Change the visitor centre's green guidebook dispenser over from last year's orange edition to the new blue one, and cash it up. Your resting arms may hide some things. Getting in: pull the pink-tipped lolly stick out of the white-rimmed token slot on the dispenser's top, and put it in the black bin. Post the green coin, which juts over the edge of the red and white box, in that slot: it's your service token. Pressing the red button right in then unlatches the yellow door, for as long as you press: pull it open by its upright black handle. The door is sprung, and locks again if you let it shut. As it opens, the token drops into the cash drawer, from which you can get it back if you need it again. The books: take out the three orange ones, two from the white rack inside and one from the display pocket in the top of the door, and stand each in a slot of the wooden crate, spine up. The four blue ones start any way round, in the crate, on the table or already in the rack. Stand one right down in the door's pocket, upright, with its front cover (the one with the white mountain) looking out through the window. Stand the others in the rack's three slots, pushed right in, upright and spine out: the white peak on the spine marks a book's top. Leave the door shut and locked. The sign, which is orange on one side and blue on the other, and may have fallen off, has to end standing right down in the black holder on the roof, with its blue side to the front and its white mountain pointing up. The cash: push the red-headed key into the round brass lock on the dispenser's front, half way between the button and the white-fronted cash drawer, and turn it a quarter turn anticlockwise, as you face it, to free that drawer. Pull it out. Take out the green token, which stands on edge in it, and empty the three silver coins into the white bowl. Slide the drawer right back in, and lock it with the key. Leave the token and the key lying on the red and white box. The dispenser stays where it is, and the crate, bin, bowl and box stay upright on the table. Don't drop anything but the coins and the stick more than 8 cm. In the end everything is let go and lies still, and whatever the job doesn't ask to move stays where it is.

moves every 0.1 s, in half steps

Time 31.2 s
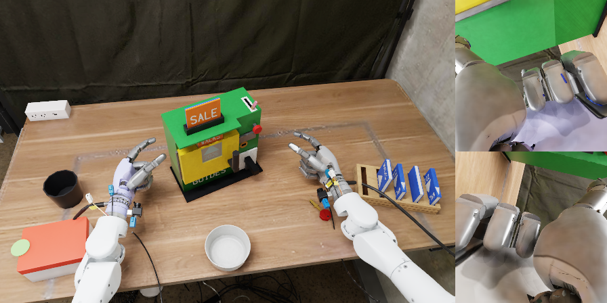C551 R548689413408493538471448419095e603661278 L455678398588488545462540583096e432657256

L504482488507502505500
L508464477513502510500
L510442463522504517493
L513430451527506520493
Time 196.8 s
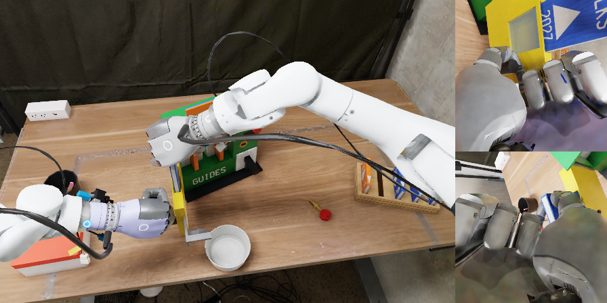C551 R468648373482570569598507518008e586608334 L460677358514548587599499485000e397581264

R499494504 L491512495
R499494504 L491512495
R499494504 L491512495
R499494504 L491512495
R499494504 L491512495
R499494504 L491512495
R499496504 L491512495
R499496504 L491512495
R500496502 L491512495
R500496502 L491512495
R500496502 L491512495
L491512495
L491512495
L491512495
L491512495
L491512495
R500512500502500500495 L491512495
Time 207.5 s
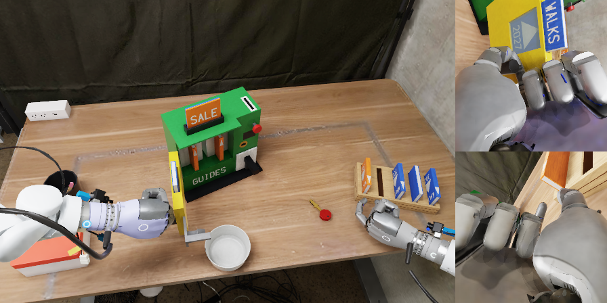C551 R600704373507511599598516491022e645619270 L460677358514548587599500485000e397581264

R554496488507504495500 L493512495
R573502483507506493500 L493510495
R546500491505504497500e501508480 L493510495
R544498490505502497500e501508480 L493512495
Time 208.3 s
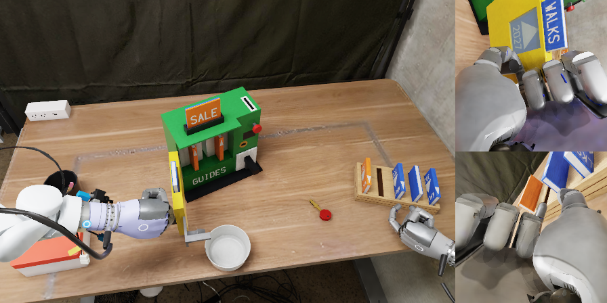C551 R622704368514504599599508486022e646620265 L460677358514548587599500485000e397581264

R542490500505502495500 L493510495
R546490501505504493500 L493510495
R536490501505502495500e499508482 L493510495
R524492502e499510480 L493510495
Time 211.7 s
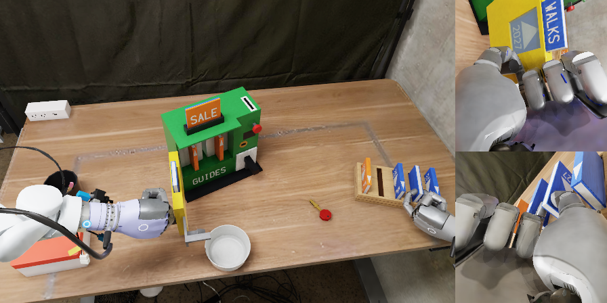C551 R634702379516500599599504484009e643627264 L460677358514548587599500485000e397581264

R502500502500500500494 L493510495
R502500500500500500494 L493510495
R502500500500500500494 L493510495
R502480500 L493510495
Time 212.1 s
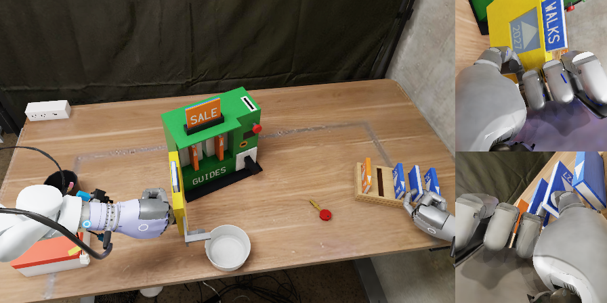C551 R634701379516501599599504484009e643625264 L460677358514548587599500485000e397581264

R502458500 L493510495
R499432506502502502494e521438493 L493510495
R495420509501502504494e519428497 L493510495
R480420537504508517494 L493510495
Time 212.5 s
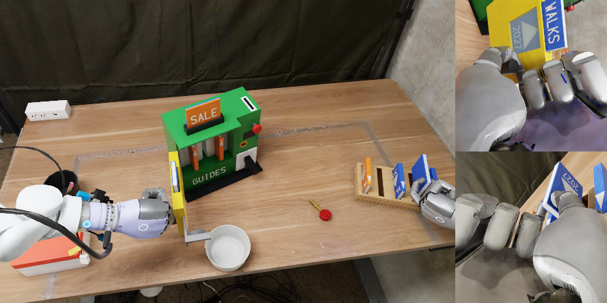C551 R634688382519500598598508481009e647615264 L460677358514548587599500485000e397581264

R460428563506510527494 L493510495
R448448563502510529494 L493510495
R447456557498510526494 L493510495
R448464551495508521494e497516493 L493510495
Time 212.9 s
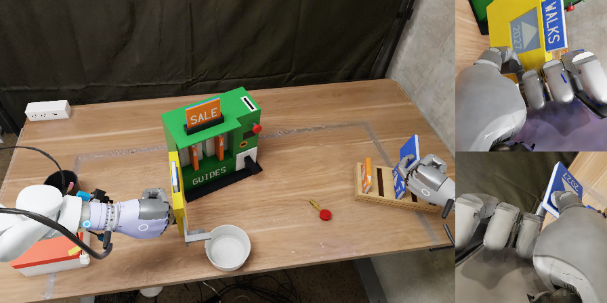C551 R625679393526505596593524474009e647614266 L460677358514548587599500485000e397581264

R443474546491508523494e496522489 L493510495
R445474546488512527494 L493510495
R447476541491508521494 L493510495
R440484534487506518494e494522501 L493510495
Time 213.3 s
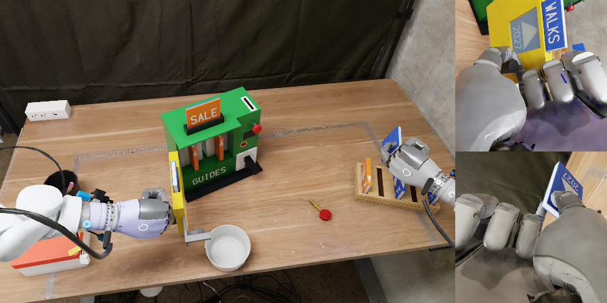C551 R615677401531519593587535464009e646616266 L460677358514548587599500485000e397581264

R435494531481508521494e492530501 L493510495
R446486524487506518494 L493510495
R444480524487506518494 L493510495
R436496521477508521494 L493510495
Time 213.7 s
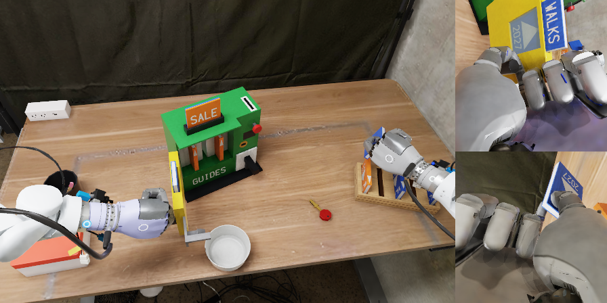C551 R605677405533536587579541454009e645621267 L460677358514548587599500485000e397581264

R448496512484502514494e489530506 L493510495
R444492510484502514494e487536506 L493510495
R438500509475506520495 L493510495
R450486511486502514495 L493510495
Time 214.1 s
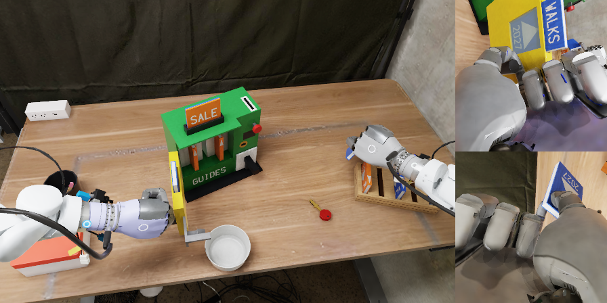C551 R594678406530552580573541445009e643625270 L460677358514548587599500485000e397581264

R450490507486502512495 L493510495
R439506501473504518495 L493510495
R423502499468502522495 L493510495
R425494501471502520495e475526543 L493510495
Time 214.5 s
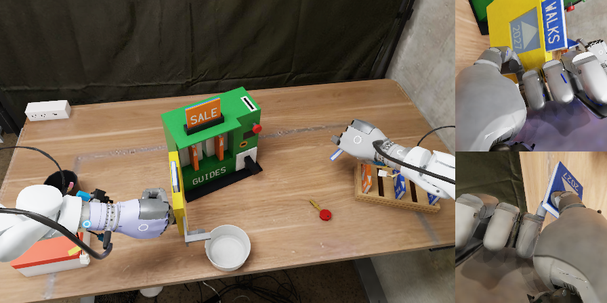C551 R582680405525570566566538435009e640628276 L460677358514548587599500485000e397581264

R428496497469502518495 L493510495
R430498498469502518495 L493510495
R433496500469500518495 L493510495
R434498496467498517495 L493510495
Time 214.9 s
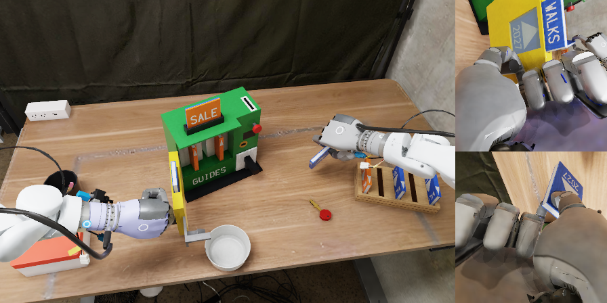C551 R568682403515587547561529426009e634632286 L460677358514548587599500485000e397581264

R438500497467498517495 L493510495
R440500497467500517495 L493510495
R442506497467498515495 L493510495
R444508496468498513495 L493510495
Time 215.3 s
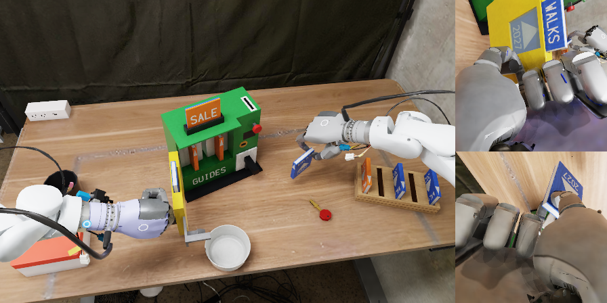C551 R556683401504597524559517421009e627634296 L460677358514548587599500485000e397581264

R465504501480498509495 L493510495
R474506500483498508495 L493510495
R472512496478500509495 L493510495
R470514496481500507495 L493510495
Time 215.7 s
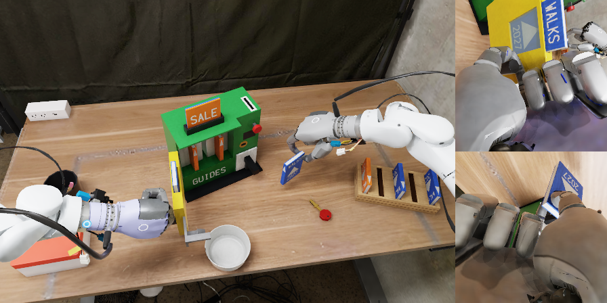C551 R551685400499599511559509420009e621634303 L460677358514548587599500485000e397581264

R484506500489498504495 L493510495
R494510501 L493510495
R496514501 L493510495
R494516499 L493510495
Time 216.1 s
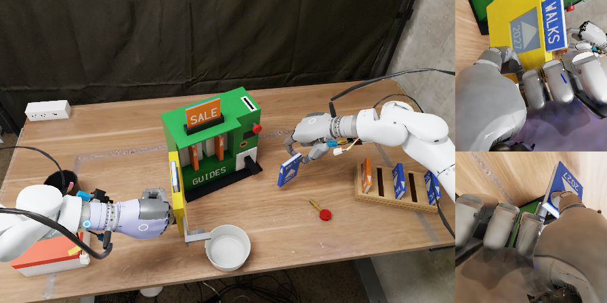C551 R549688400497600506559507420009e619635305 L460677358514548587599500485000e397581264

R494516497 L493510495
R496518497498500502495 L493510495
R496518497 L493510495
R496514499 L493510495
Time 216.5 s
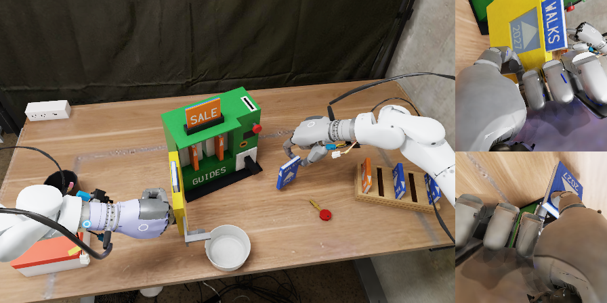C551 R549691400497600505559506420009e618635305 L460677358514548587599500485000e397581264

R496506499 L493510495
R496502499 L493510495
L493510495
L493510495
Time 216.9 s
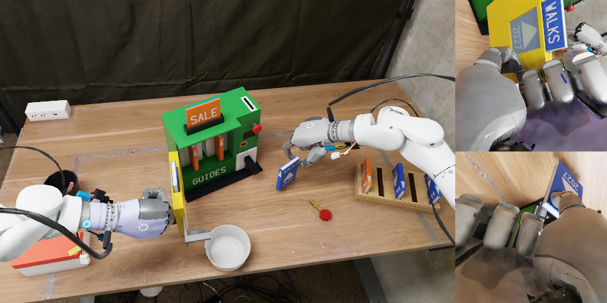C551 R549691400497600505559506420009e618635305 L460677358514548587599500485000e397581264

L493510495
L493510495
L493510495
L493510495
L493510495
L493510495
L493510495
L493510495
L493510495
R500512500 L493510495
R502524502500498498495 L493510495
R502524500 L493510495
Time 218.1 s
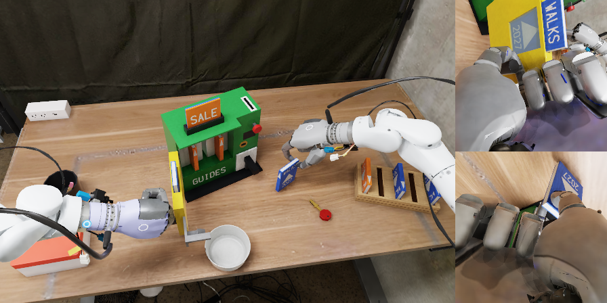C551 R549694400497600506560506420009e617636306 L460677358514548587599500485000e397581264

R500516500 L493510495
R500508500 L493510495
R500508500 L493510495
R500506500500500500532 L493510495
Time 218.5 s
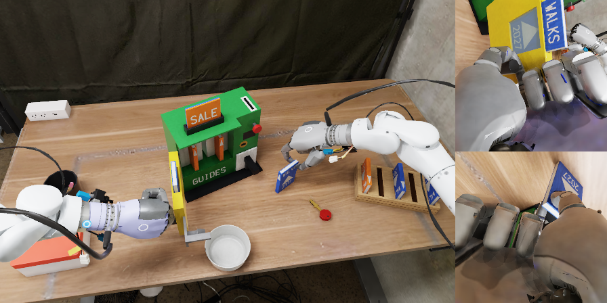C551 R548696400497600506560506420011e617636306 L460677358514548587599500485000e397581264

R500504498500500500532 L493510495
R500502498500500500521 L493510495
L493510495
L493510495
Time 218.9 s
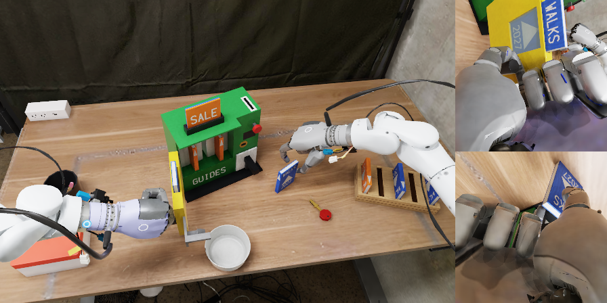C551 R548696400497600506560506420034e617636306 L460677358514548587599500485000e397581264

L493510495
L493510495
R502478498 L493510495
R504454499 L493510495
R494442501507498491500 L493510495
R484446502515496482500 L493510495
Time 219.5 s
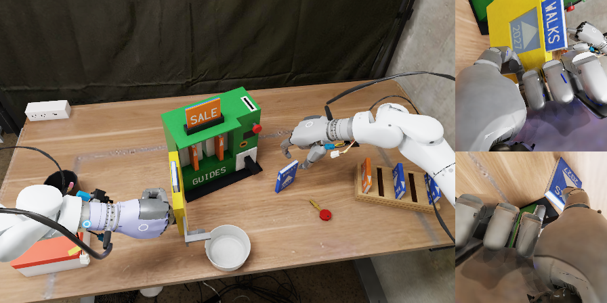C551 R548689400502600508561506421034e618635305 L460677358514548587599500485000e397581264

R464458495520492477500 L493510495
R459474492520492473500 L493510495
R452486485520494473500 L493510495
R446490482522494473500 L493510495
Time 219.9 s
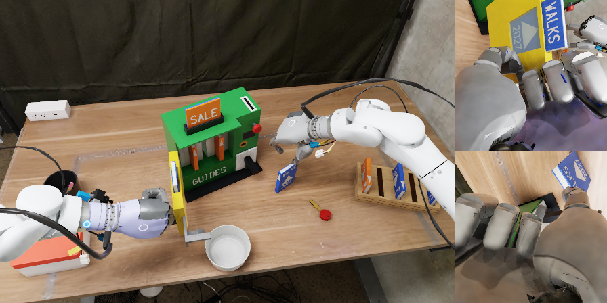C551 R541683399521595523564505424034e617637305 L460677358514548587599500485000e397581264

R447496476524494473500 L493510495
R448502472522496473500 L493510495
R450508468522496473500 L493510495
R452512469522496473500 L493510495
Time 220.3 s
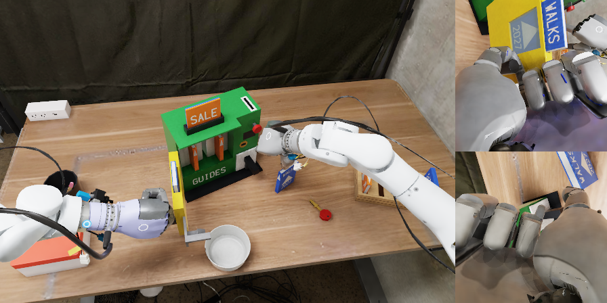C551 R533683396539583540566505425034e612641304 L460677358514548587599500485000e397581264

R459520466522498473500 L493510495
R463526464522498475500 L493510495
R471536463522500475500 L493510495
R479544466522500473500 L493510495
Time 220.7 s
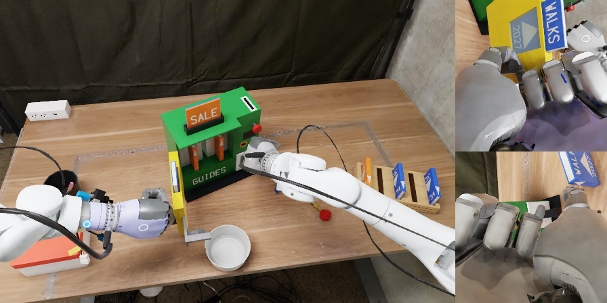C551 R529686392553567552566506425034e607646302 L460677358514548587599500485000e397581264

R483552465520500473500 L493510495
R489554466520502473500 L493510495
R499556469520502473500 L493510495
R504558470520502473500 L493510495
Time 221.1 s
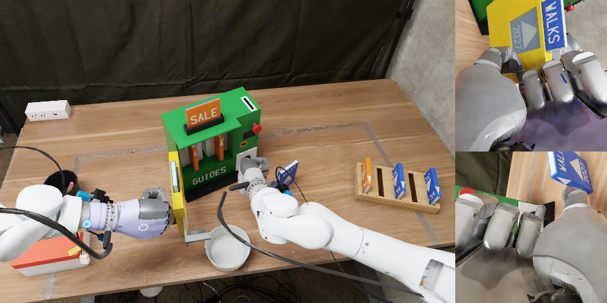C551 R528695388566542562566506425034e601653298 L460677358514548587599500485000e397581264

R511554477518502474500 L493510495
R513548484513500480500 L493510495
R514536490510500485500 L493510495
R514524500505502493500 L493510495
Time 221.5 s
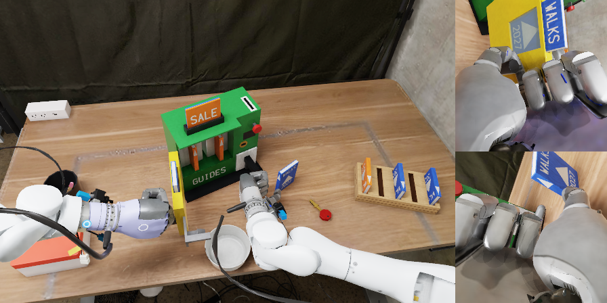C551 R531702386571527565566506425034e599656294 L460677358514548587599500485000e397581264

R512516504e496510485 L493510495
R513506510e500508486 L493510495
R513508508 L493510495
R513506510 L493510495
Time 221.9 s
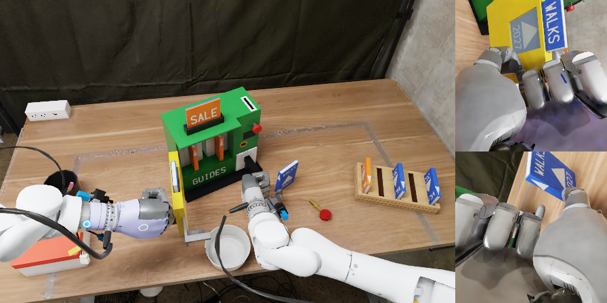C551 R533703387571526565566506425034e599657292 L460677358514548587599500485000e397581264

R515506510 L493510495
R515506508500500498500 L493510495
R509504505 L493510495
R504502503e497504491 L493510495
